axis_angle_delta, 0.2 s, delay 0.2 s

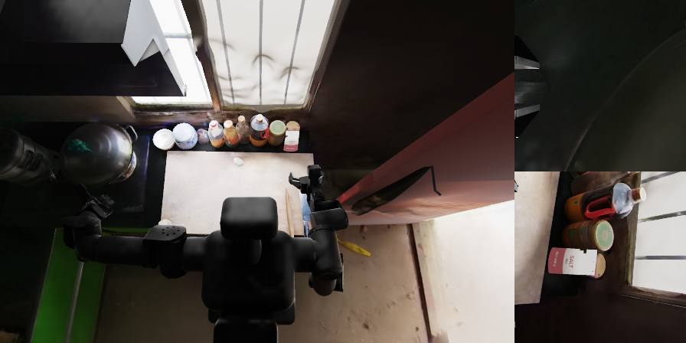R 359 -227 260, 80 12 -58, 14 -99 0, 107. L 258 755 48, 38 33 -86, 65 -76 0, 36. Camera -3 -21 1403, 30 0 -95, 1 -100 0

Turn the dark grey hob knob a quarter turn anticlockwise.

right gripper: 10.7
left position: 0.2 0.1 -1.2; rotation: 0.14 0.99 0.05 0.4; gripper: 3.4
